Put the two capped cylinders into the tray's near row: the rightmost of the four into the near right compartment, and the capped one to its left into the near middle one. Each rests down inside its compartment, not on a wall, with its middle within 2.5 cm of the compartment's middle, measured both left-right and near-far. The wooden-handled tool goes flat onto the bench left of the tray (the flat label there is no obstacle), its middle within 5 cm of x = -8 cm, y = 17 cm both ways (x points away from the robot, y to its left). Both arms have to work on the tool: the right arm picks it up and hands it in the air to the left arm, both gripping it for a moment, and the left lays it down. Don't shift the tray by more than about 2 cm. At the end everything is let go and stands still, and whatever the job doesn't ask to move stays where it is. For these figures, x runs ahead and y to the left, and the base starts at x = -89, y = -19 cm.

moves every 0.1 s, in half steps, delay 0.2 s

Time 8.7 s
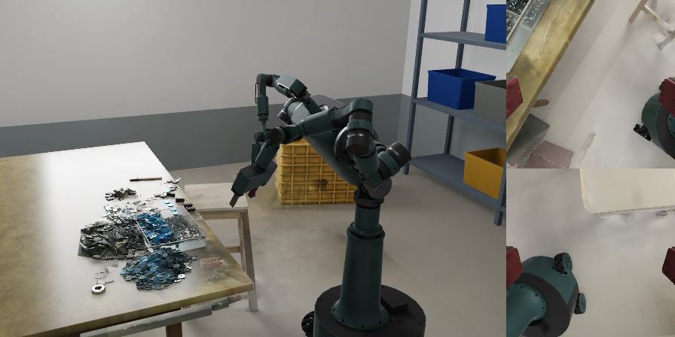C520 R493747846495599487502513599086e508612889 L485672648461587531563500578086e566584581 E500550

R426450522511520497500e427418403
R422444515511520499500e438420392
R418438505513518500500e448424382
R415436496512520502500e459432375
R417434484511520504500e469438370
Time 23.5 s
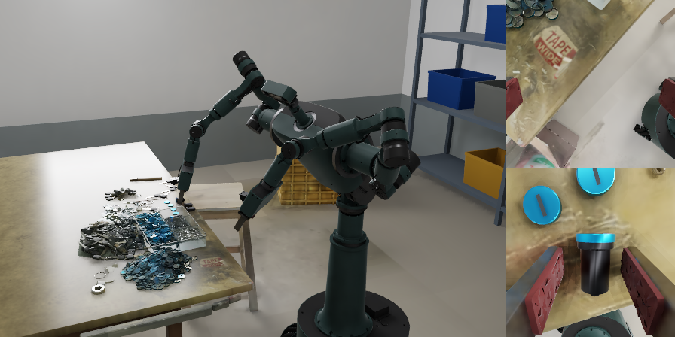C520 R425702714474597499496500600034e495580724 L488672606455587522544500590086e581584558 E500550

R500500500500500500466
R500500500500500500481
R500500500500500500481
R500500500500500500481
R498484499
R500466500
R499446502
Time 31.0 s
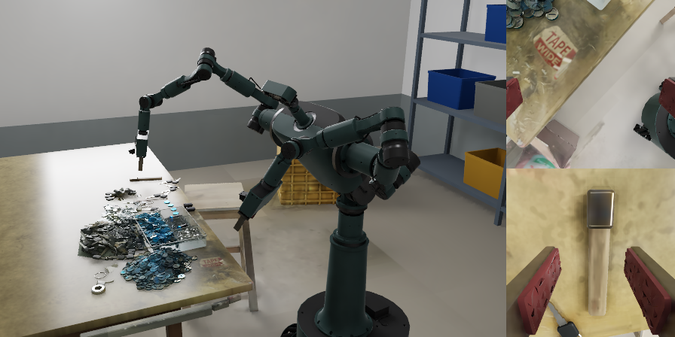C520 R376690771488599498485500599038e447583762 L488672606455587522544500590086e581584558 E500550

R501562510504500481500
R500550507503500488500
R501534503
R502518501
R502504501
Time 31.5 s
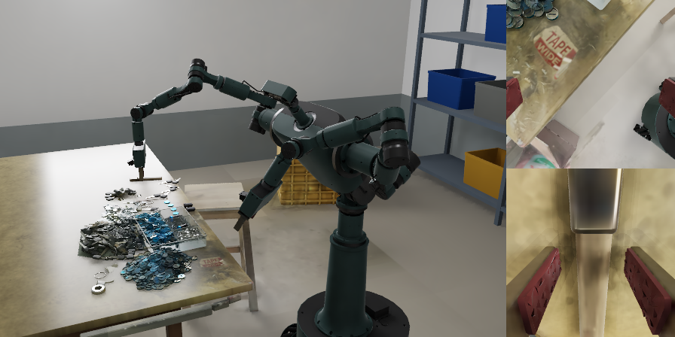C520 R376702773500600500485500599038e439593762 L488672606455587522544500590086e581584558 E500550

hold
hold
R500500500500500500461
R500500500500500500461
R500500500500500500476
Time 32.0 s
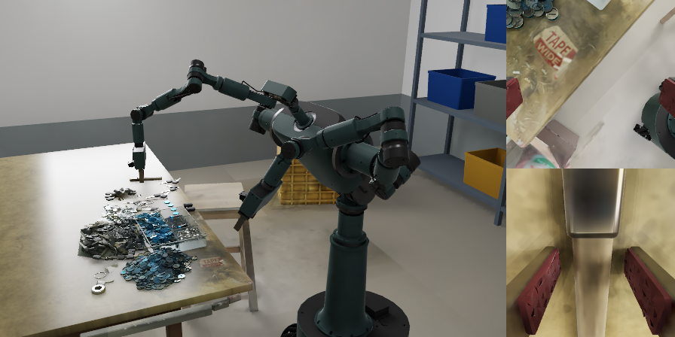C520 R376703773500600500485500599023e439594762 L488672606455587522544500590086e581584558 E500550

R500498500500500500480
R500498500500500500480
R500500500500500500480
R500484500
R500466500
R498446499
R498430499
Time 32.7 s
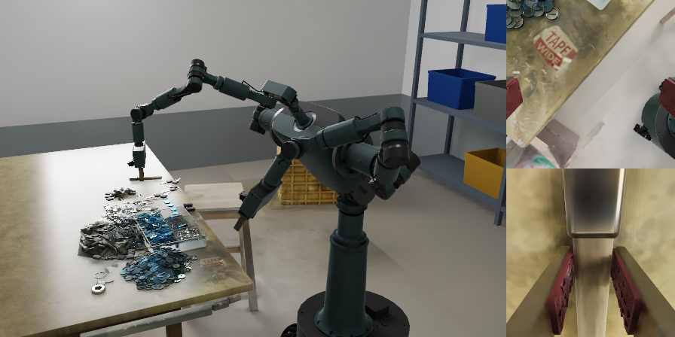C520 R376700773500600499486501599021e440592762 L488672606455587522544500590086e581584558 E500550

R500444500
R500462500
R498480499
R497494501
hold
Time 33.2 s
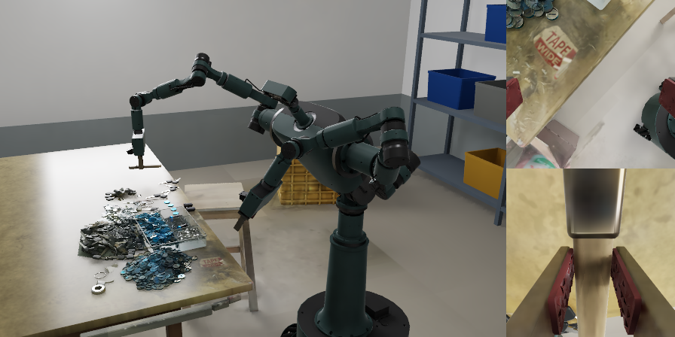C520 R376688773500600499485501599021e443587763 L488672606455587522544500590086e581584558 E500550

hold
R510494483500504500490
R521490464500510500490
R538486434500518500490 L494500510500502500462
R553480410500522500490 L487498522500502500462
R562478395500526500490 L475496539500504500477
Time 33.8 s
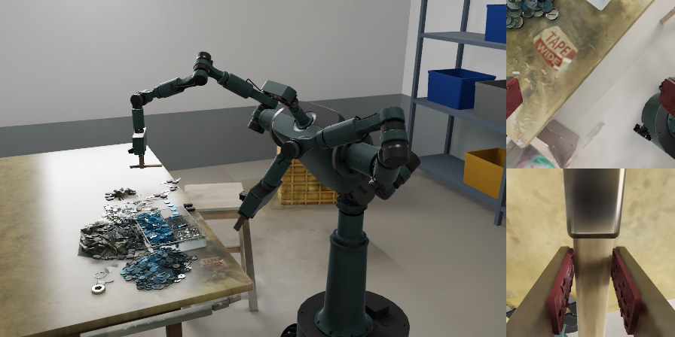C520 R381686766500600500494500600021e448585757 L487672606455587522545500589072e579583560 E500550

R567478386500530500490 L468496551500506500494
R570482384502528501490 L458496568500510500500
R569484383502528501490 L449494579500510500500
R569486383500528500490 L449494584500510500500
R572488382500528500490 L447494587500512500500e427522541
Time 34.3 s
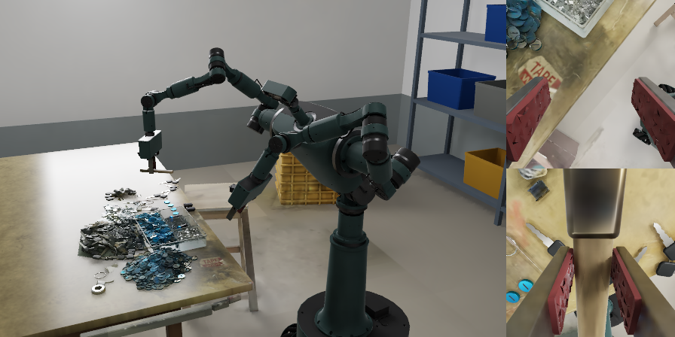C520 R398681736500600500523500597021e466581739 L477670621456586525550501586050e567583567 E500550

R570492385500530500490 L447496587501512498500e429528542
R571492384500530500490 L448496588501510498500
R572494382500528500490 L447494590500510500500
R572494382500528500490 L446494589500512500500
R564496396502526501490 L449496583501512498500e439540557
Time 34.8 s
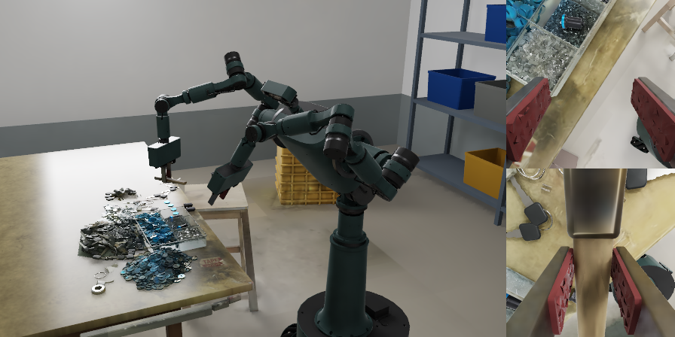C520 R416679707500600500548500588021e482584725 L464668642458586529558500582050e551587579 E500550

R558496404502522501490 L450498584501510498500e441544561
R541498434500514500490 L459498569500508500500
R527498458500510500490 L467498560500508500500
R511498481 L478500541
R502500497 L485498526
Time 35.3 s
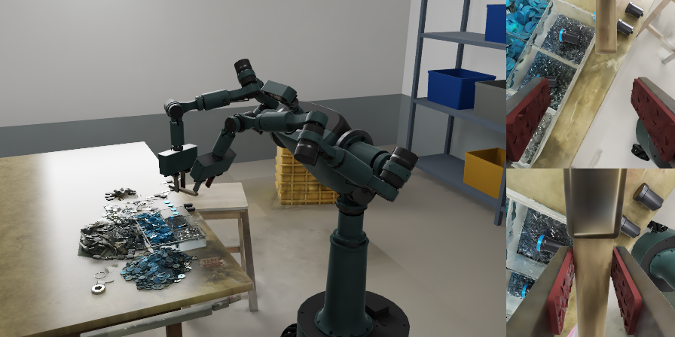C520 R431678682500600500567500575021e493590718 L449666663461586533565500576050e536595595 E500550

L493500512
hold
hold
hold
L493512508500502500500
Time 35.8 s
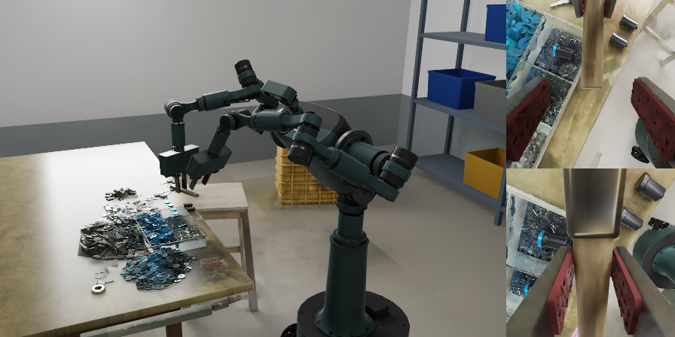C520 R431678682500600500567500574021e494590717 L448666667462586533566500575050e533599601 E500550

L487524513500504500500
L482538519
L479548525498502499500
L483542520
L490528513
L494514506500500500460
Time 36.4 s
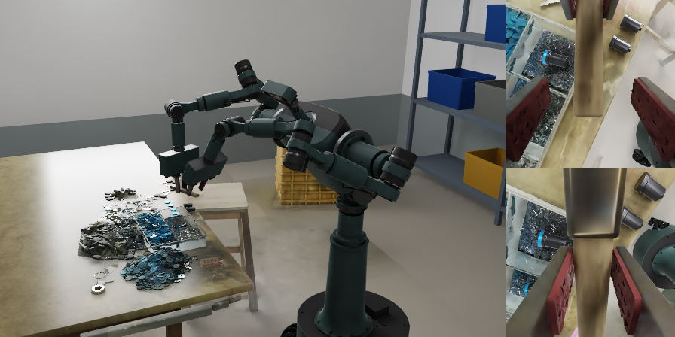C520 R431678682500600500567500574021e494590717 L444676672464587534568499574050e530604605 E500550

L499504502500500500460
L500500500502500501466
L500500500500500500480
L500498500500502500481
L500500500500500500481
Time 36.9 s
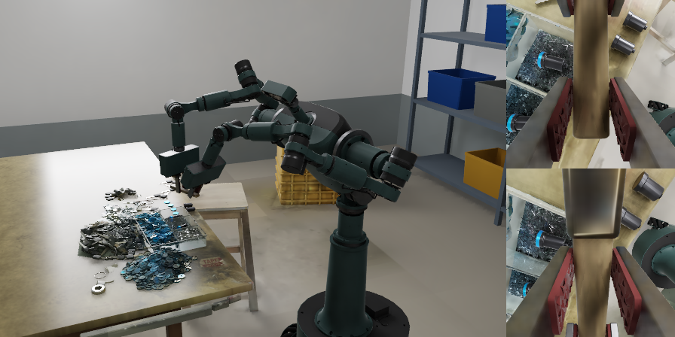C520 R432678682501600500567499574021e494590717 L442677672463586534568500574021e528606606 E500550

L500500500
hold
hold
hold
R500498500500500500532
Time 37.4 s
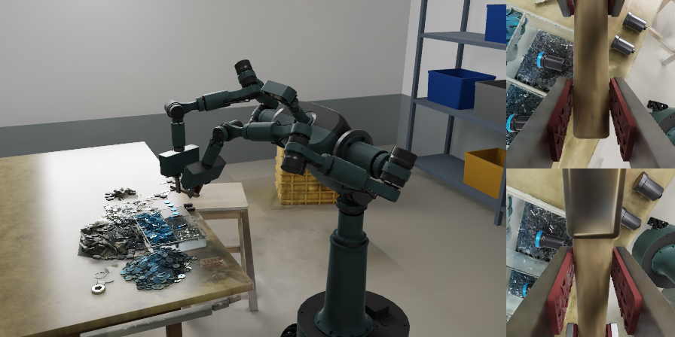C520 R432678682501600500567499574021e494590717 L442678672463586534567500574021e528606606 E500550

R500500500500500500532
R500500500500500500524
R500498500500500500505
hold
hold
hold
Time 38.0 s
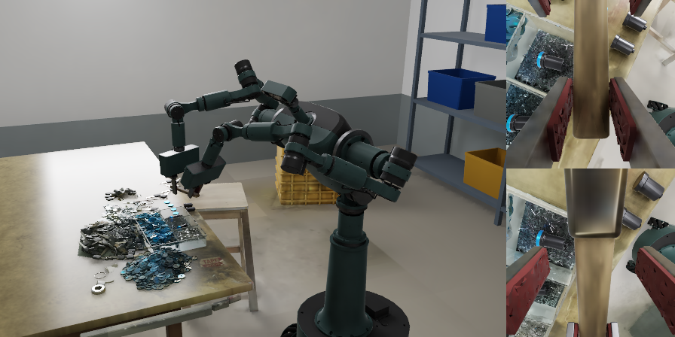C520 R431678682501600500567500574052e493590718 L442678672463586534568500574021e529606606 E500550

R495482504
R490462508
R467458529 L512498488
R447462547 L526500476
R433476558 L537502445500504500490
R427488564 L543500419500506500490
R445494551 L541502394500508500490
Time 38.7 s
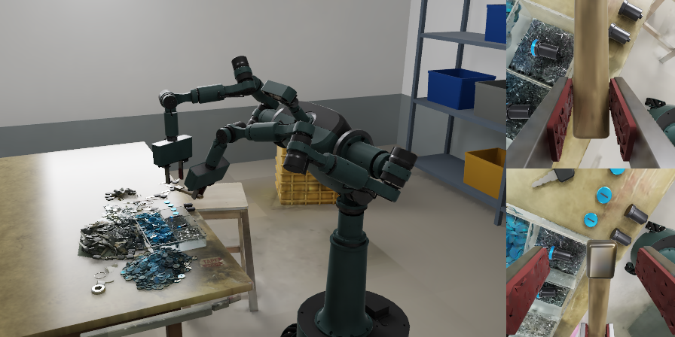C520 R421669690500600500566500575052e487587721 L449679668465587535569499572021e532605598 E500550

R466496531 L536506384501510503490
R483496513 L533506376502508501490e548534387
R496498502 L535508377500510500490e549544397
L535510377500512500490
L535510377501510498490
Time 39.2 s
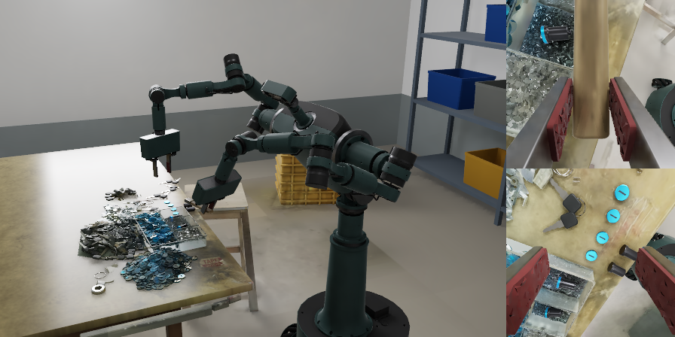C520 R412668698500600500567500574052e480585725 L458680637467586538576500565021e543607572 E500550

L537510378501508498490
L537510378501510498490
L535508377502510501490
L537508378502508501490
L533520387501508498490
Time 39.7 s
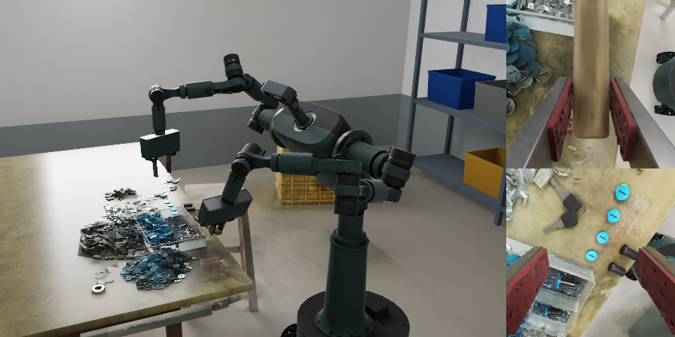C520 R412668698500600500567500574052e480585725 L468682604472587541583501556021e557617554 E500550

L531530400501508498490
L520550438
L509564473500502500490
L503558490
L501550498
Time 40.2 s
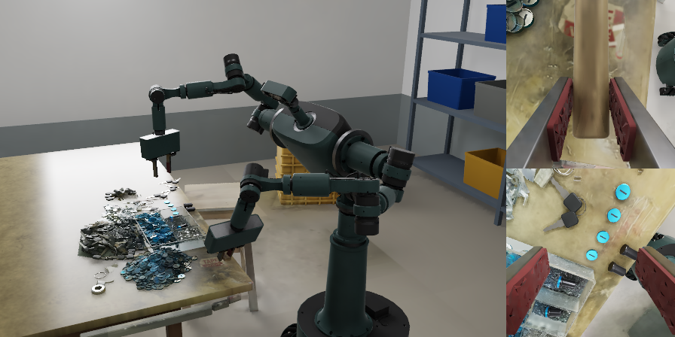C520 R412668698500600500567500575052e480585725 L474692583474586543586500551021e565625547 E500550

L502536501
L500526500
L500514500
hold
hold
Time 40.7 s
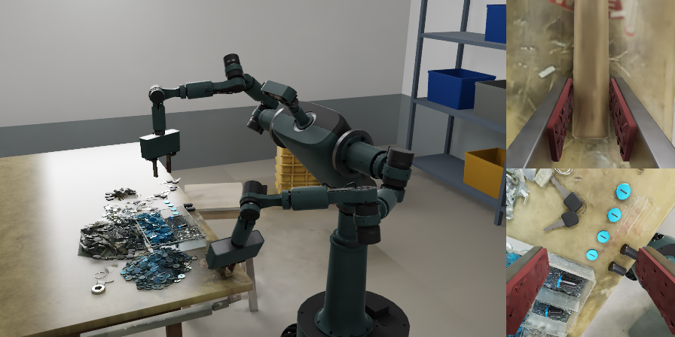C520 R412668698500600500567500575052e480585725 L475702583475586544586500551021e565630546 E500550

hold
L500498500500500500522
L500498500500500500522
L498498499500500500515
L498500499
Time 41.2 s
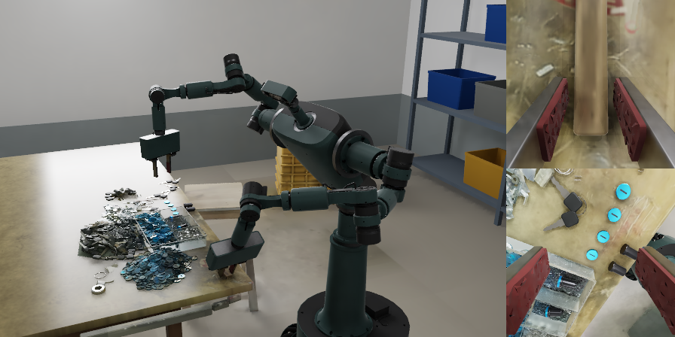C520 R412668698500600500567500575052e480585725 L475702583475586544586500551035e565630546 E500550

L499500502
hold
L505480491
L511462481
L516440470
L521422461
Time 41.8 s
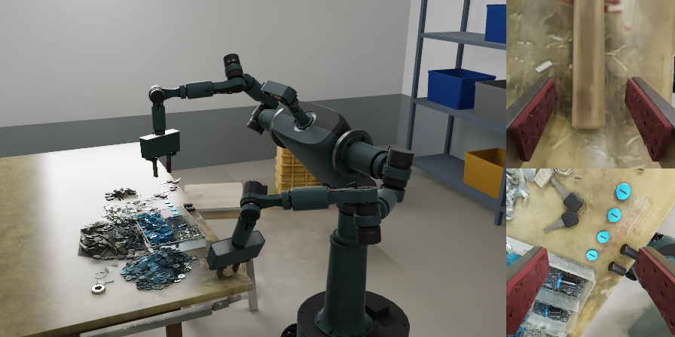C520 R412668698500600500567500575052e480585725 L476699581475587543586499550042e566629546 E500550

L517434468
L510454478
L503476490
L501494498
hold
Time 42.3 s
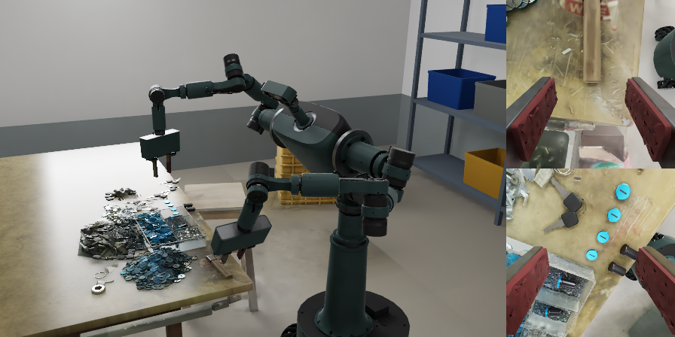C520 R412668698500600500567500575052e480585725 L480685574475587543586500550042e570624544 E500550

hold
hold
hold
hold
hold
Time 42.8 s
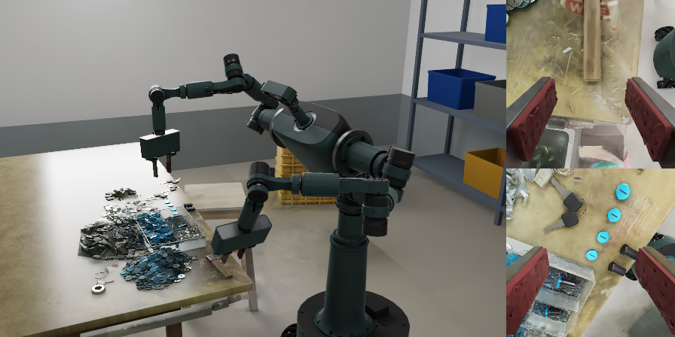C520 R412668698500600500567500575052e480585725 L480685574475587543586500550042e570624544 E500550

hold
hold
hold
hold
hold
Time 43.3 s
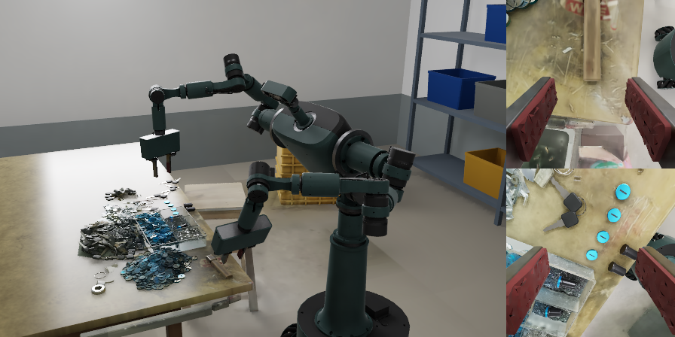C520 R412668698500600500567500575052e480585725 L480685574475587543586500550042e570624544 E500550

hold
hold
hold
hold
hold
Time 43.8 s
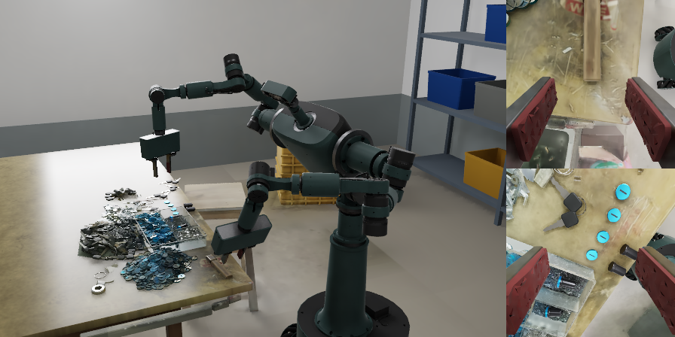C520 R412668698500600500567500575052e480585725 L480685574475587543586500550042e570624544 E500550

done
